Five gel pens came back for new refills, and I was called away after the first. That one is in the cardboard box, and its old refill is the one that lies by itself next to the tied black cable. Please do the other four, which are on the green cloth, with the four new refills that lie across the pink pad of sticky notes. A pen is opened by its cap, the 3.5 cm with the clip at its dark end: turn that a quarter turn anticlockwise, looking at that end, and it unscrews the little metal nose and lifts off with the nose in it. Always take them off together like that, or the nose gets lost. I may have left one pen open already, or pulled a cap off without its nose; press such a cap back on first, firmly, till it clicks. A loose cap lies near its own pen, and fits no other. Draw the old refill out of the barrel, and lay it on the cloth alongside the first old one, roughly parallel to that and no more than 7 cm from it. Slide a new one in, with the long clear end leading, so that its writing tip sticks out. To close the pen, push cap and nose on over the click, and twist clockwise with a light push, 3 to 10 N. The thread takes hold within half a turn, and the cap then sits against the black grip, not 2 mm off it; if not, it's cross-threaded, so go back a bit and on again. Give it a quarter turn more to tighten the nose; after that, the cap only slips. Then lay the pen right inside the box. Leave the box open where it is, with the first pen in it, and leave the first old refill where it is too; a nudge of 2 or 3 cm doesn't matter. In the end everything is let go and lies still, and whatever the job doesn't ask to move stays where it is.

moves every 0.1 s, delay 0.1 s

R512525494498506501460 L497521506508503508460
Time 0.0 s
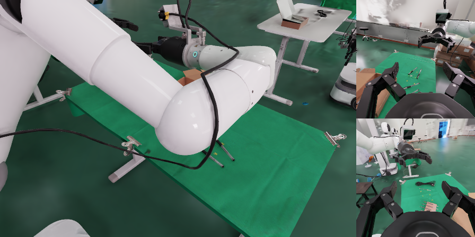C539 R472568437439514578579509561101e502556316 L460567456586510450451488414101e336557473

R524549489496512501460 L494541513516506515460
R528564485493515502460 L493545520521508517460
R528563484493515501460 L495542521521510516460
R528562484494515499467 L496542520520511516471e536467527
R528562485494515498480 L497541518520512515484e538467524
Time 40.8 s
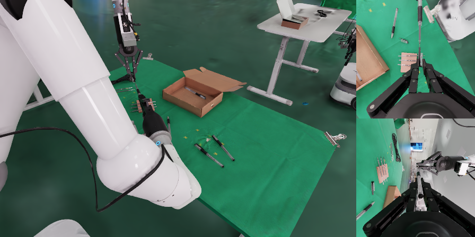C539 R465620434466499594499400499008e477579318 L452621468510594467405499469010e395513487

L502499500
hold
hold
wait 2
R499499503
R498498505
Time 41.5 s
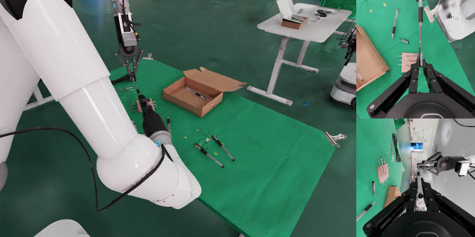C539 R465620434466499594499400499008e477579318 L453620468510594467405500469010e395512487

R497498507
R497500508
R497501510
R496502512
R494501514
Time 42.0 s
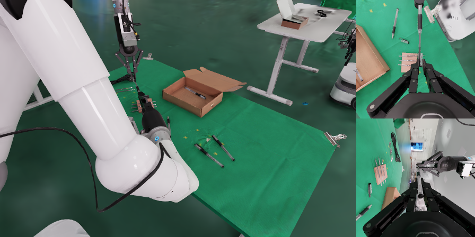C539 R464620439466500594499400499008e477580318 L453620468510594467405500469010e395512487

R494501516
R494501515
R494500514
R495500512
R495502510
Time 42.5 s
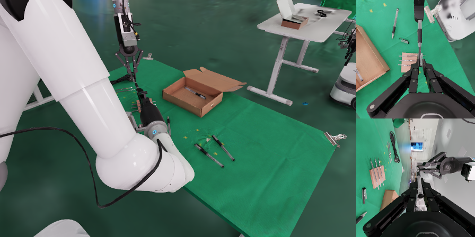C539 R462620445466500594499400499008e476581320 L453620468510594467405500469010e395512487

R496502509
R496501508
R497500508
R497501508
R497500507
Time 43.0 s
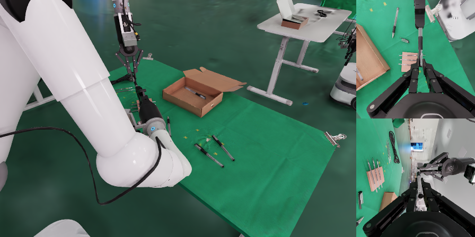C539 R460620449466500594499400499008e475582322 L453621468510594468405500469010e395512487

R497500506 L500499496
R498500503 L500499497
R499500502 L500499498
L501499497
L500499497
L500499497
L500499497
L501499497
L501499497
R500500501492500523493 L501499497
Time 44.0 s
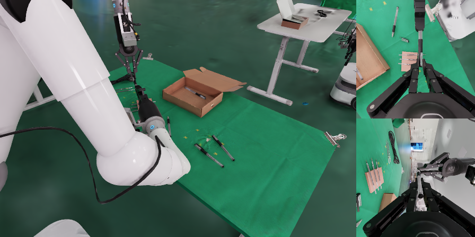C539 R460620451466500594499400499008e475582323 L452621469510594468405500469010e395512487

R499500501485500546493 L501499497
R500500501483500551493 L501499498
R500500501483500551493 L501499498
R501500501483500551493 L501499498
R501500501483500551493 L501500498
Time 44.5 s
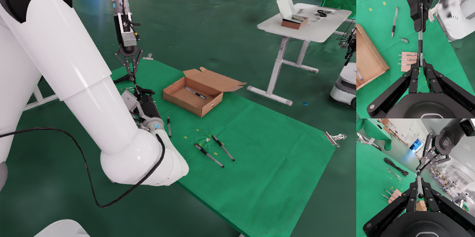C539 R459621451467498594573436524008e477582324 L452620468510594468405500469010e395512487

R501499501483500551493 L501500498
R501499501483500551493 L501499498
R501500501483500551493 L501499498
R501500501483500551493 L501499498
R501499501483500551493 L501500498
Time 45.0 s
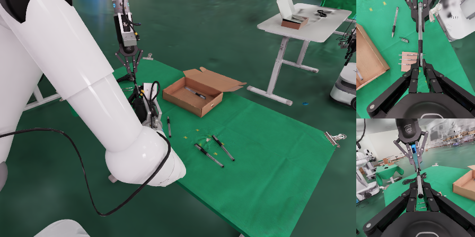C539 R459621451470498595585544528008e480580324 L452620468510594468405500469010e395512487

R502500501483500551493e502497496 L501500498
R502500501483500551493e502497496 L501499498
R501500500483500551493 L500499498
R501500500483500552493 L500500497
R502500501482500551493 L500500497
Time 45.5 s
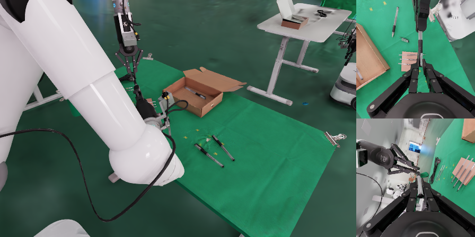C539 R459621451471499596516598506008e482578323 L452620468510594468405500469010e395512487

R502500501482500550493 L500499498
R502501501483500551493 L500499498
R502501501490501529493 L501499498
R502501501498500505493 L501499498
R502501500 L500499498
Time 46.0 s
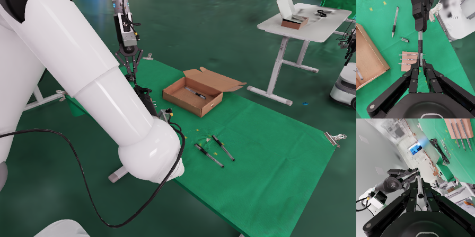C539 R459621451470501596445582482008e487576323 L452620469510594468405500469010e395512487

L500500498
L500500498
L500500498
L500500498
L500500498
R501501501492500523493 L500500498
R501501501484500546493 L500500498
R501501501490500529519 L500500498
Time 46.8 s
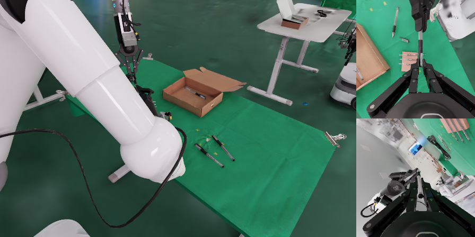C539 R459620451470501595427564476008e487575324 L453620468510594468405500469010e395512487

R501501500498500506519 L500499498
R501501500500500500515
L497502505
L498502505
L499501503
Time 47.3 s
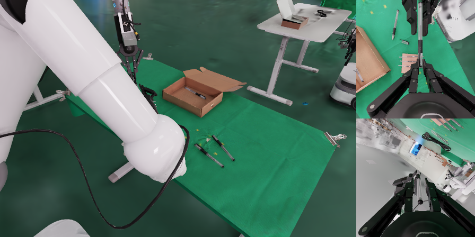C539 R459621451470502595418551473025e489574324 L453620467510594467405500470010e395512487

L499501502
R501500494 L505510503
R503500489 L510519504
R511505476500501492500 L524533508502495497491
R518508466501501484500 L534541511504490495491
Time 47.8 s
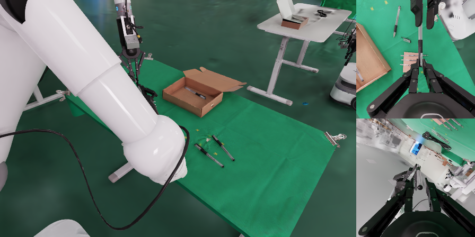C539 R460620448470501595419553474025e489574323 L456625469512594468405501468010e397515486

R522513472502501473500 L543534521507488491491
R522517484504501463500 L550522529509488489491
R521518491504500461500 L555515535509487487491
R520519491503500462500 L555515535509487487491
R521518491502499461500 L554515533509486487491
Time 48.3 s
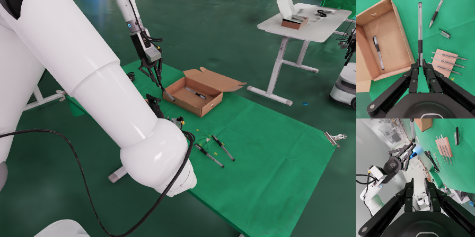C539 R471627439475511596462590480025e490569315 L481638483535593486418523448010e397523486

R521519491501498461500 L555515532510486486491
R522519491501496461500 L554516528510488485491
R521519491500496461500 L551518525510489485491
R521518491500495461500 L538525515507493490491
R520518490500494462500 L529529504505498494491e515539482
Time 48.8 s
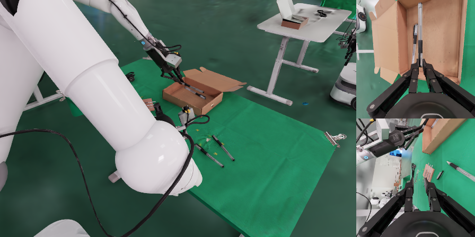C539 R482636435483525595541590484025e489566309 L509647502558580514444552436010e402533482

R520519492499493461500 L518532500502499497491e513538481
R518519494498492461500 L511534495
R515521496498490462500 L507525495
R513523498497489463500e491505497 L508515494
R507524504497488464500e490509500 L505507495
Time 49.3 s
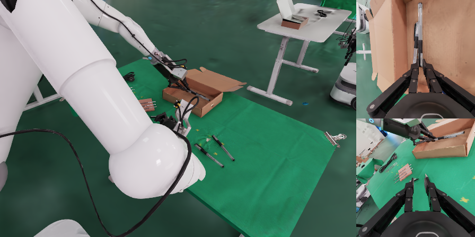C539 R491645433488536593589546493025e488565306 L514658504559579517445555437010e407546475

R501524508498487464500 L502503496
R498518507498490475500 L502500497
R499512506499494484500 L502499498
R501505503499497492500 L502499498
R500502501 L502499499
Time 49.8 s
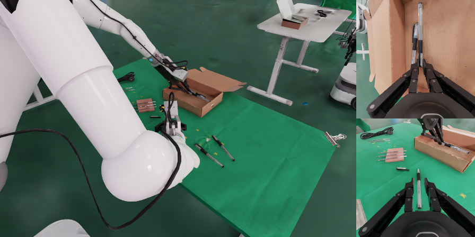C539 R491654436491543590600501509025e484568307 L515660503559579517445555436010e408547474

L501499499
R502501499 L501500499
hold
hold
hold
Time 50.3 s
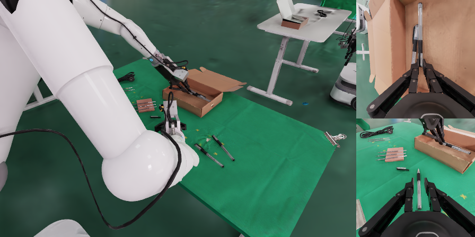C539 R491654436491544589600500510025e484569307 L515659502560579516446555436010e408547473

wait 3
R500506500 L501499502500499500514
R500512500501502500500 L502498503500499500513
R498514502 L502498502500500500510
R496515502
R498511502 L495480498499500500507
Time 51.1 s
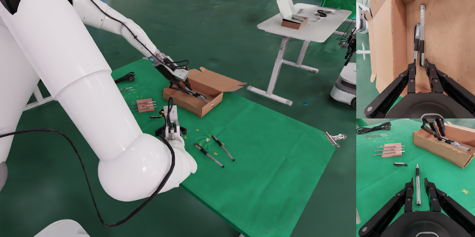C539 R492660435493544590600500508025e482572309 L516659503560579517446555436021e408546474

R498507503 L489461496499500501507
R498502504501500500475 L485446503502502501505
R499500503500500500475 L482443508502503502500e475461525
R500500501500500500485 L471446497497507506500e474462520
R500500500500500500494 L461448489492508510500
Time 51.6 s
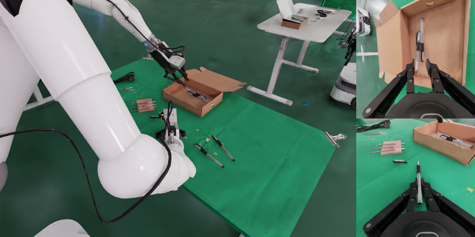C539 R492662436493544590600500508008e481574312 L509641498557581512440551438028e401531483

R492483504501494499494 L456450481490507511500
R485465508503488499494 L457451477491508510500
R473464518502484499494 L454475469492509511500
R462474524500482500494 L453496462491509512500
R455479528499482499494 L453516456491509512500
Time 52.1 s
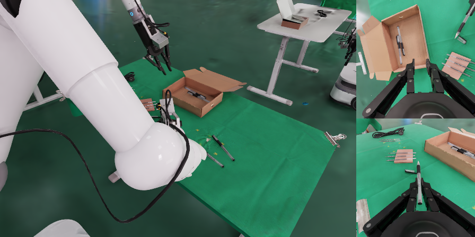C539 R482652441478542588597501524008e489569314 L486624485539591491422528444028e394516487

R458480528499484498494 L457524455491507511500
R469485522500488498494 L457529453491508511500e504521498
R481490516501492498494 L456530454491508512500e505524497
R490495508500496499493 L467523465493505509500
R495497504 L478516476495503505500
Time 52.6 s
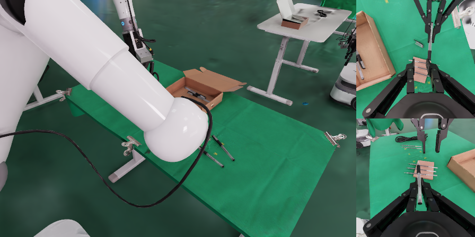C539 R466646451461544580590500544008e499565324 L465635464519595473412504453028e396522487

R499499501 L491506488497501502500
L496502494
hold
L500500498
hold
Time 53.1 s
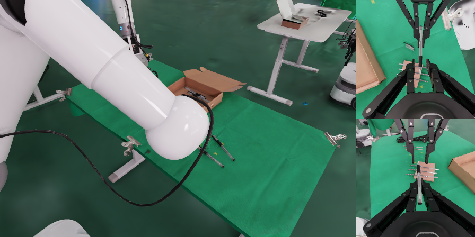C539 R466645451460544580589500545008e499565325 L461638460515594470411500454028e396525486

hold
L499505499
L499511499500501500500
L499516500
L498518501
L498515500
L499512500
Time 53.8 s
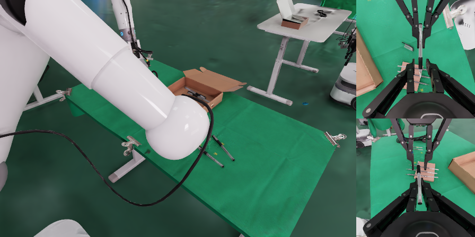C539 R466645451460544580589500545008e499565325 L461644459515594469411500455028e396528486

L500507500500500500472
L499503501500500500472
L499501501500501500483
L500501501500501500491
L499501501500500500491
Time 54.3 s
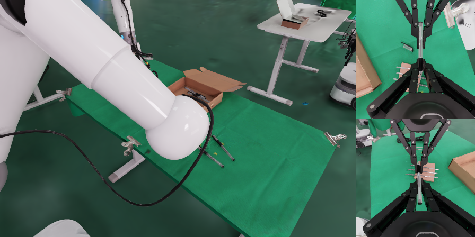C539 R466645451460544580589500545008e499565325 L461646459515594469410500455010e397530485

L499500501500500500491
R500499500500500500540
R500499500500500500540
R500500500500500500537
R501501500500500500518
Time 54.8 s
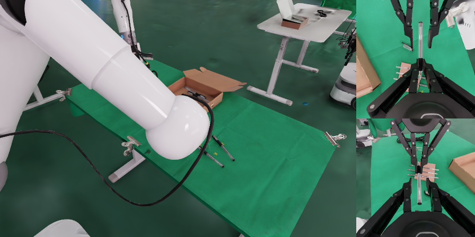C539 R466645451460544580589500545040e499565325 L460646459515594469410500456010e397530485

R500501500500500500506
hold
hold
hold
hold
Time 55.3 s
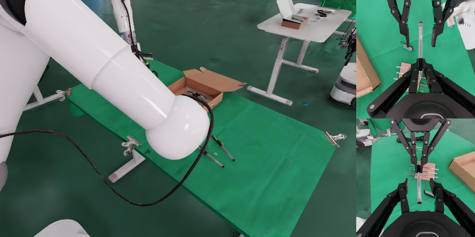C539 R466645451460544580589500545051e498566324 L460646459515594469410500456010e397529486

R497488500506502502500 L498488500500502500491
R495476499512504505500 L496476499500504500491
R489468496516507509500 L496462499501506499491
R486463496519508511500 L496455500501507499491
R485464496518507511500 L496456501501507499491
R487466497516506510500 L497460502501507499491
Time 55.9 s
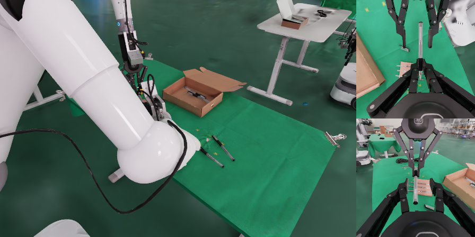C539 R463631451465518592593497536051e486574318 L457632458512594468407499464010e396522487

R491473499512505508476 L497470500500505500491
R493482500509503506476 L499479501500503500491
R497491500505502503483 L500489500
R499496501 L501495500
L501499499
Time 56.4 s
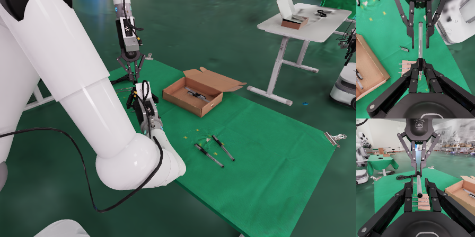C539 R460621451470500595595500530028e476581320 L456621459510594467405499470010e396515487

L501499499
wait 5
R499500501
R498500502499500499500
R498500502499500499473
R500501499499500500473
R501503499499500500484
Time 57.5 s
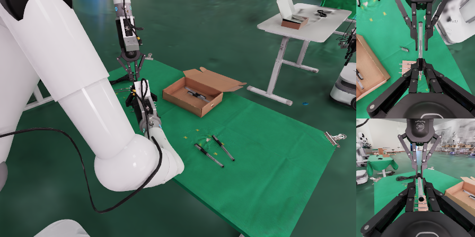C539 R459620452470500595595500530012e476581319 L456621458510594467405500470010e396515487

R500502499499500500493
R500502499499500500493
R500503499500500500493
R500502499 L501500501500500500515
R500502500 L500500501500500500515
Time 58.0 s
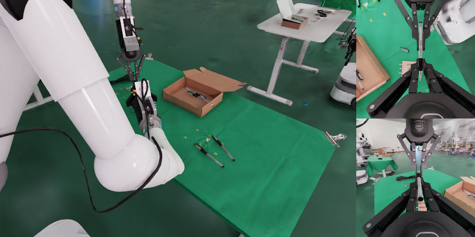C539 R459620451470500595595500530008e476581319 L456621458510594467405500470011e396515487

L500500501500500500512
hold
hold
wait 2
R504499486 L500494500
R509500472 L500488500
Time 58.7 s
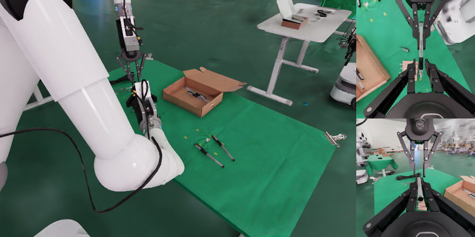C539 R459620450470500595595500530008e476580318 L456621459510594467405500470023e396514487

R514500466505501484493 L501490499
R514497468510502467493 L501496499e500489499
R511495469511503463493 Le500490499
R511496468511503464493
R511496468511502464493 L504502506502483504500
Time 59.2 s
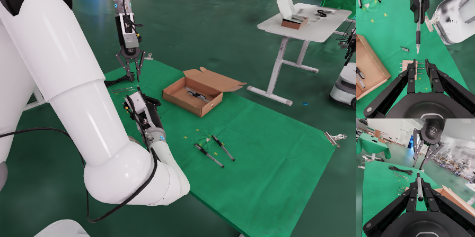C539 R466618433473499596582447523008e474577310 L456618459510594467405500470023e397511486

R512497469510503463493 L505506513503467508500
R511496470510503463493 L516526505502463508500
R510497469509503463493 L526544494500461506500
R511496470508503463493 L528554482498462505500
R511496471507503465493 L527555481498462504500
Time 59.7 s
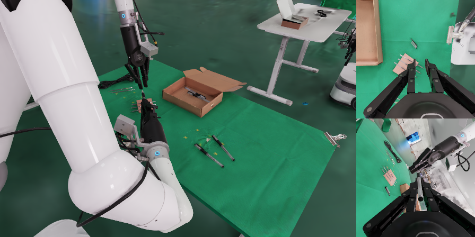C539 R471616420477499597534406507008e470575305 L465630460516596477442490419023e398512485

R508498478505502475493 L522553484498464502500
R505499485503502484493 L516550484498467501500e511530493
R503499494502501492493 L506537491499477501500e506526496
R501500498 L500526493499487501500
L497513496499495501500
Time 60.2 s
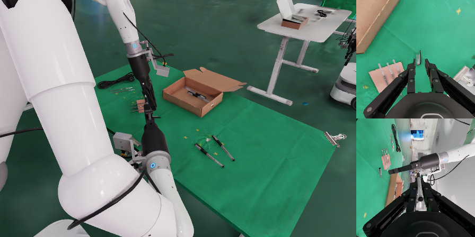C539 R474616411480500598500400500008e469574302 L474652455525596487499486401023e404524483

L496506498
L498502499
L498502499
L498502499
L497502499
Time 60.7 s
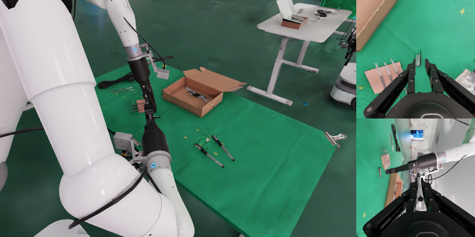C539 R474615412480500598500400500008e469574302 L474653455525596486499486401023e405525482

L498501500
hold
hold
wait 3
L498506500503500502500
L495512499506500504500
